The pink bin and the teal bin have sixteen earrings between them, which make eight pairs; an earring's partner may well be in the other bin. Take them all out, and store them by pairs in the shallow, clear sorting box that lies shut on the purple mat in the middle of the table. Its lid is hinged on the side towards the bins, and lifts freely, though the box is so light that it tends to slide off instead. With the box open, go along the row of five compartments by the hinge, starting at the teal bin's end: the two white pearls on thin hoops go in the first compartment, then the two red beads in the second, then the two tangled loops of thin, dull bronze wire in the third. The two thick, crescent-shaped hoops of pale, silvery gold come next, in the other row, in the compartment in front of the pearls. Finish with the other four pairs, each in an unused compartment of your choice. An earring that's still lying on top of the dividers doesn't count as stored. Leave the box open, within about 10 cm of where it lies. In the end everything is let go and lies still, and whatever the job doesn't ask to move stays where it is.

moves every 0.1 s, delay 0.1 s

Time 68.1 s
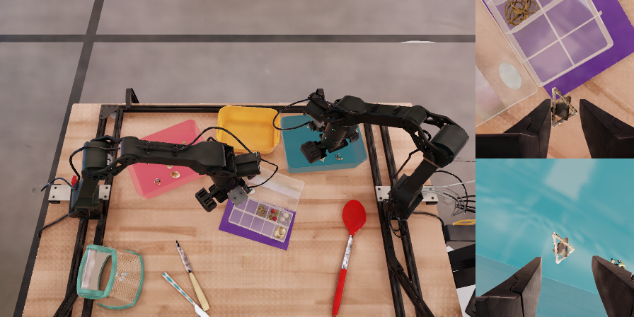C565 R568753368500600497588501547035 L498744327517599497419512443020

L545508457502511496500
L542507459503511497500
L534506468502509498500
L526505475502507498500
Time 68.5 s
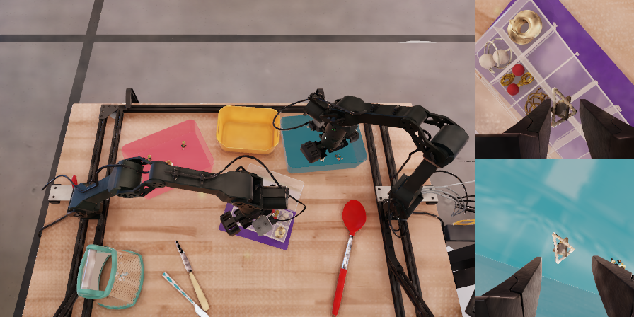C565 R568753368500600497588501547035 L514748311520598497412517455020

L515507486501503499500
L507510493
L501508498
L501502500
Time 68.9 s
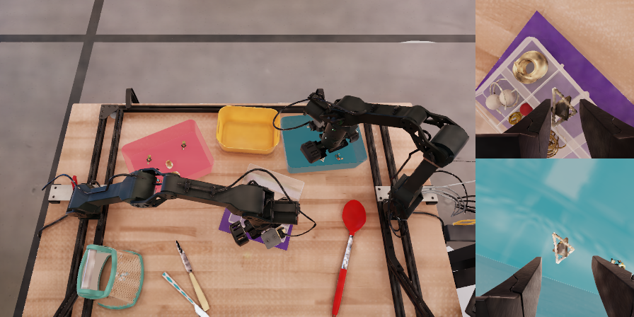C565 R568753368500600497588501547035 L518752307521598497411518458020

L500499500
hold
hold
hold
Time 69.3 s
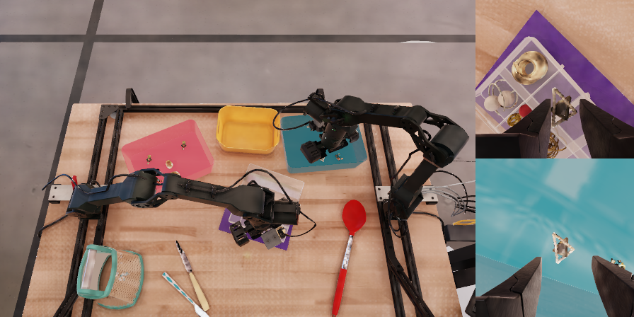C565 R568753368500600497588501547035 L518752307521598497411518458020

hold
L502504501
L503509501
L502507500500501500514
L500504499500501500505
hold
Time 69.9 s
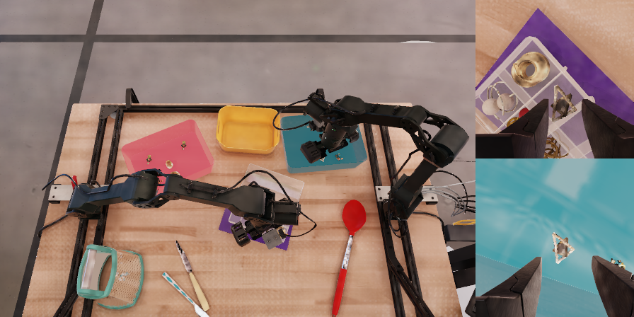C565 R568753368500600497588501547035 L519754307521598497411518458029

hold
hold
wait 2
L497496502
L494492503
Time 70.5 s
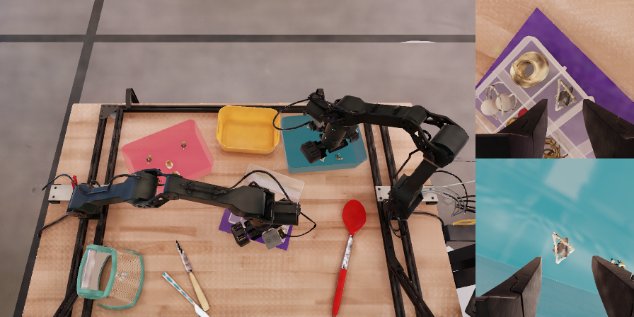C565 R568753368500600497588501547035 L519754307521598497411518458025

L480491510500500501515
L467493516501500502515
L452494523501500503509
L443491527500500504500
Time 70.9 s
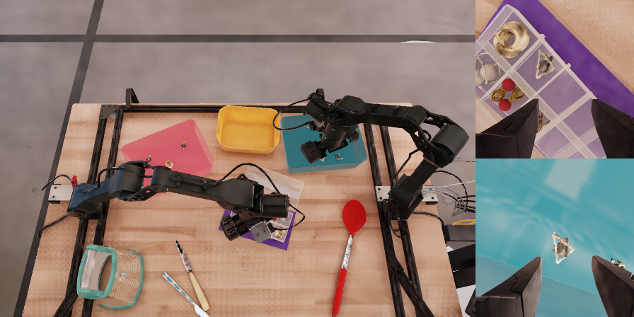C565 R568753368500600497588501547035 L506750313518598498411516458039

L438491529500500504500
L437491529501499504500
L438491529501500504500
L438491529501500504500
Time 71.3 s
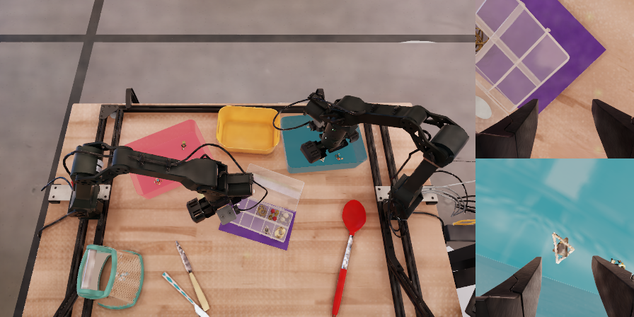C565 R568753368500600497588501547035 L482745325513599499410511458039

L438491529500500504500
L438491529500499504500
L438493529501500504500
L437495529501500505500
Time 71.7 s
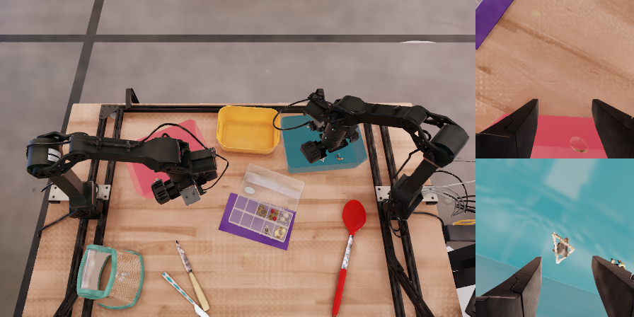C565 R568753368500600497588501547035 L457741336508600499410507457039

L442506527501500505500
L448514525501499505500
L466525517501500504500
L480532510
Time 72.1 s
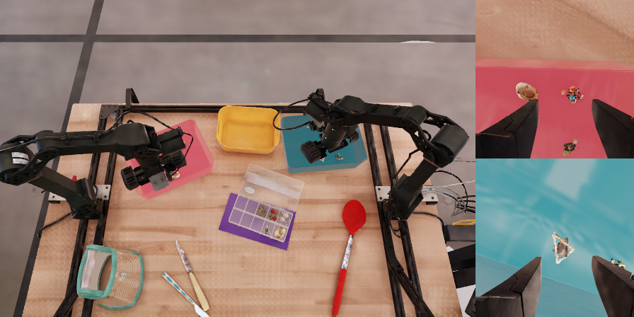C565 R568753368500600497588501547035 L435747346501600500410501457039

L492526504
L497518501
L501508500
L499503499
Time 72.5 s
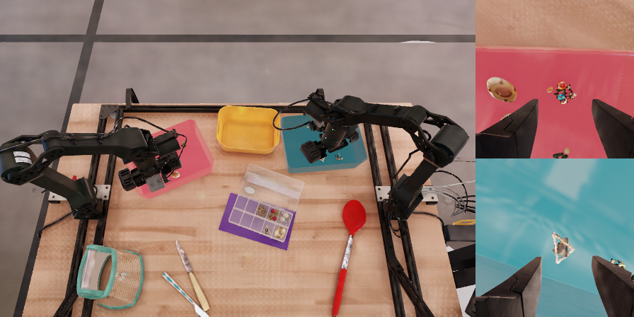C565 R568753368500600497588501547035 L434754347501600501410501457039

hold
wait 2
L500502501500504500500
L500504501500508500500
L500507500500513501500
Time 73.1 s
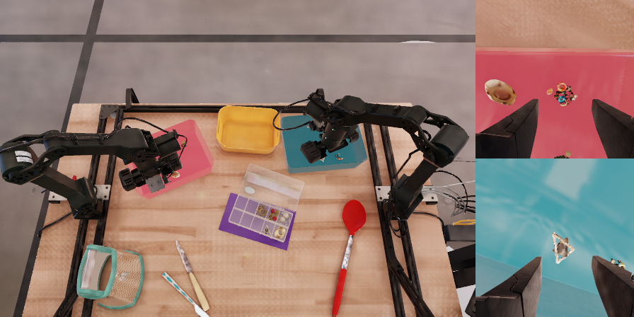C565 R568753368500600497588501547035 L434754347501600501408501462039

L500508501501516501500
L500511501501512500500
L500515500500506500500
L500514500
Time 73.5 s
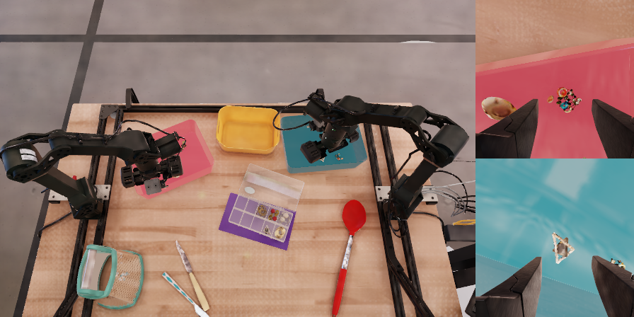C565 R568753368500600497588501547035 L434759347500600501403501477039

L500512500
L499506500500500500482
L499502500500500500482
L500501499500500500489
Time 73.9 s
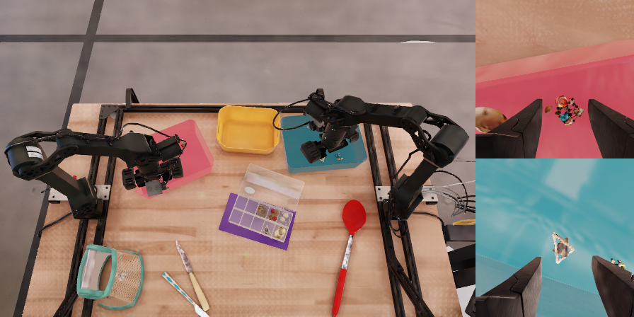C565 R568753368500600497588501547035 L434761348500600501403500476027

L501501500500500500495
L500501500500500500495
L500501500500500500495
L500500499500500500505
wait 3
L500494500
L500486500
L505467499
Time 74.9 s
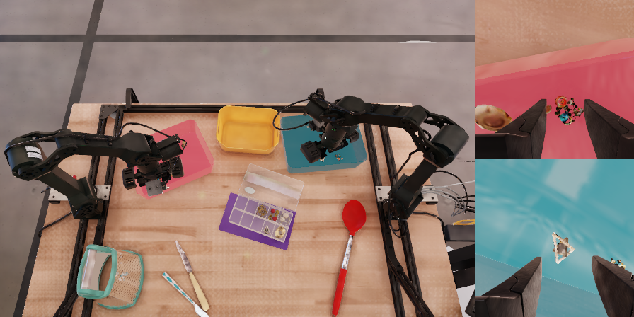C565 R568753368500600497588501547035 L434759348501600501403501477027

L506454496
L521454490500500498500
L532462485500501497500
L547478480499501496500
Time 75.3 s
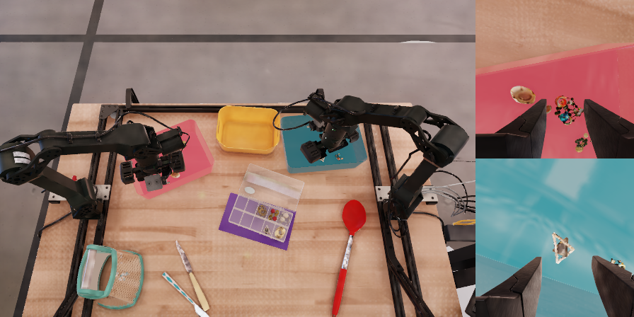C565 R568753368500600497588501547035 L442742344502600501403502477027

L555492476
L562502473499500498500
L565504473500500497500
L564507473500500497500
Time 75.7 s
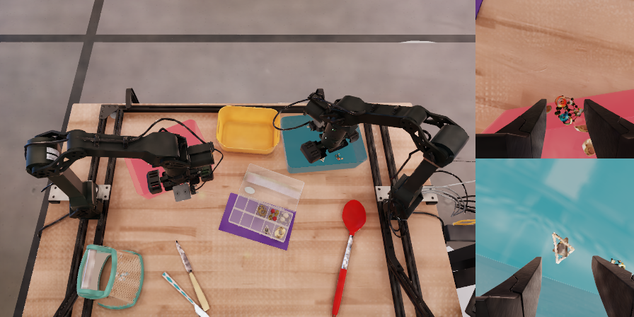C565 R568753368500600497588501547035 L466741334505600500403505478027

L564507473
L564507473500500498500
L564507473499500497500
L562507474499500497500
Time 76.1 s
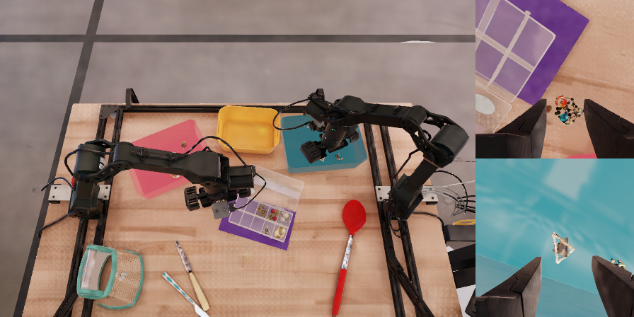C565 R568753368500600497588501547035 L495746322509600500403509478027

L559507475500501498500
L547506479500501498500
L537505484
L522508491
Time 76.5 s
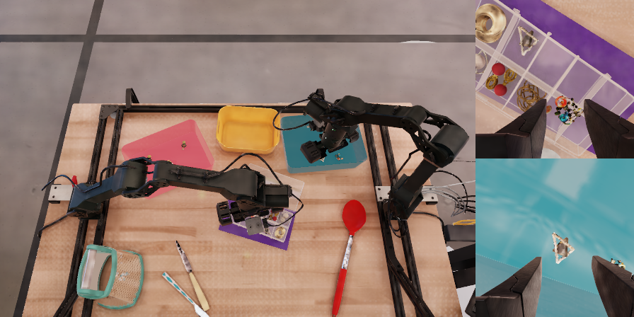C565 R568753368500600497588501547035 L512749315511599499403511479027

L510510497
L502507499
L501502500
hold
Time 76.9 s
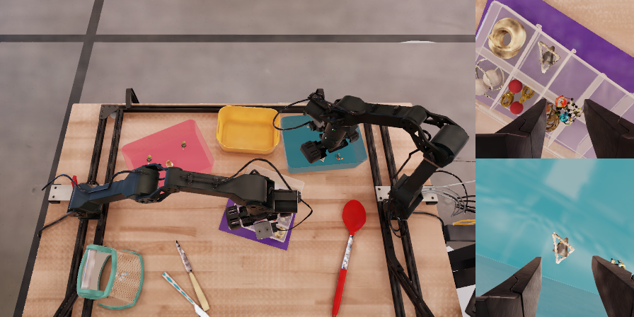C565 R568753368500600497588501547035 L514751314511599499403510479027

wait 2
R500505500
R500511500
R500516500 L500504499
R500517499 L501508499
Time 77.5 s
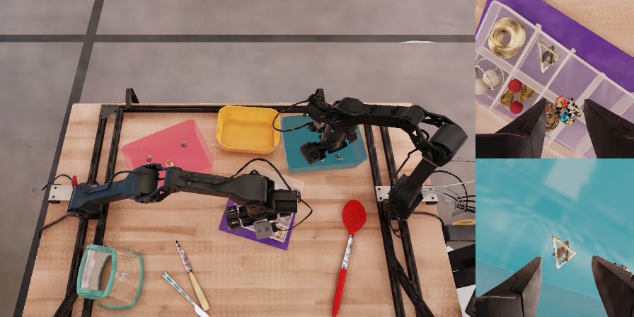C565 R568757368500600497588501547035 L513752314510599499403510479027

R500514499 L501509499
R500511500 L500509499
R500506500500500500478 L500505499500500500514
R500502500500500500478 L500502500500499500506
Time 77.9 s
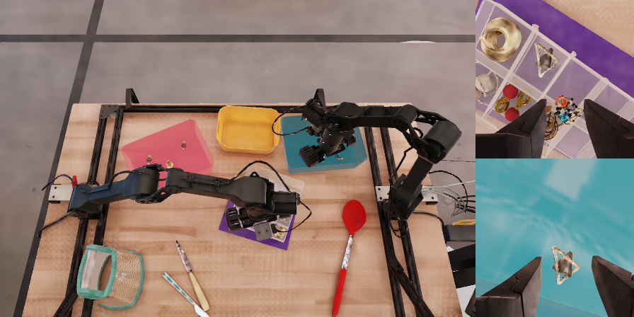C565 R569761368500600498588501547027 L514755314511599499403510479030

R500501499500500500486
R500501499500500500493
R500501499500500500494
R500501499499500500494
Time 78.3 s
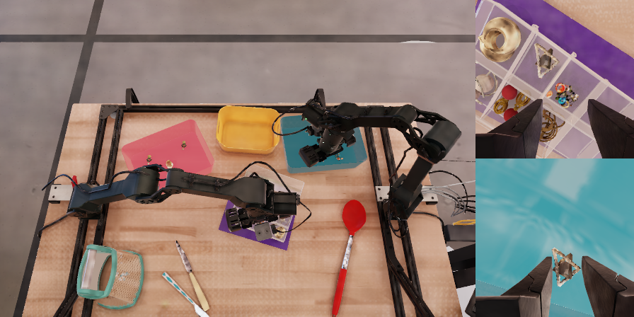C565 R568761368500600498588501547020 L514755314511599499403510478033

R500501499499499500504
hold
hold
hold
hold
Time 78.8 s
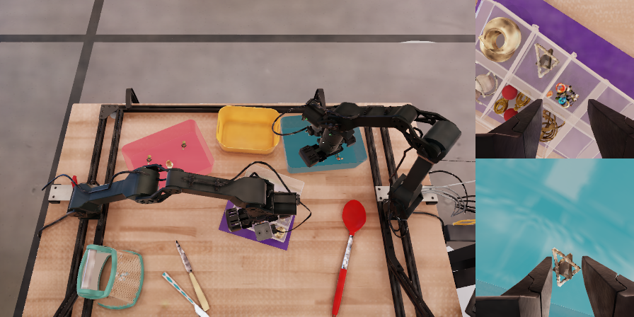C565 R568761368500600498588501547020 L514755314511599499403510478033

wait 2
R500493499 L497495502
R500484499 L495490504
R498465498 L481490513500498501500
R498450497 L467490522500496502500
R491453488501501500500 L453490532499495502500
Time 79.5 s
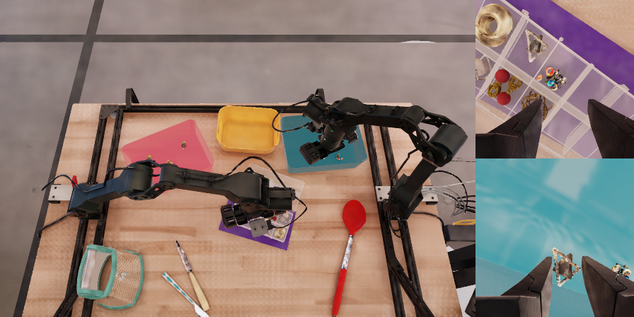C565 R568749367500600497588502548020 L506751319509600500404509475033

R484463479 L446488537499495502500
R472480465501502501500 L443487539500494502500
R464492455 L443486539500494502500
R458499446500502501500 L442487538500494502500
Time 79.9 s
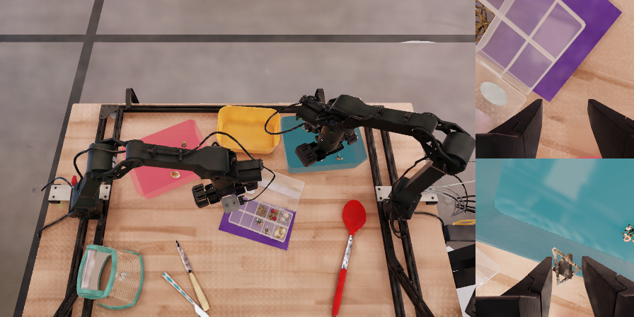C565 R558740354500600498589501546020 L484745334507600500406507467033

R455498443501502501500 L442488539500493503500
R455502442501502500500 L442495539500492503500
R454506443501503500500 L441501539500492503500
R456512446 L444512537500493503500
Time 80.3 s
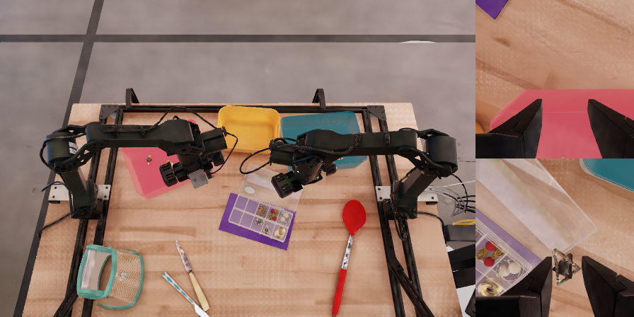C565 R537742328500600499590500543020 L458742351503600500410503456033

R457517447500502501500 L448520536500494503500
R465518456 L460523528501495502500
R471516465 L470523521501496501500
R483513480 L485519510
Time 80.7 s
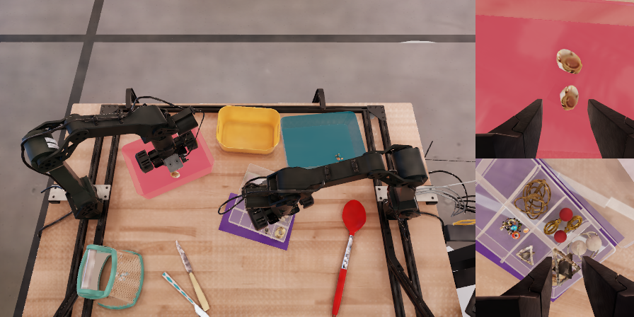C565 R525748313500600499591501542020 L444750361500600501413501451033

R492512491 L494516504
R497507499 L500509500
R499502500 L500503500
hold
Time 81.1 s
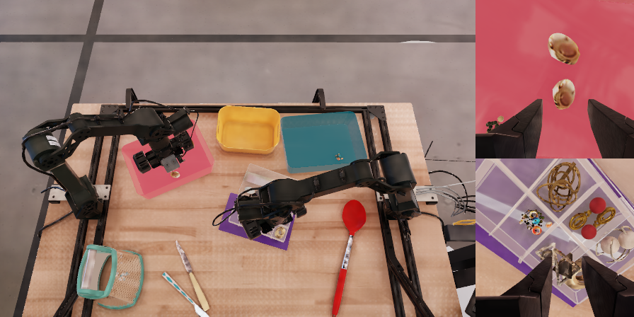C565 R523752311500600499591501542020 L442754362500600501413501451033

hold
hold
hold
L500505501
L499510502
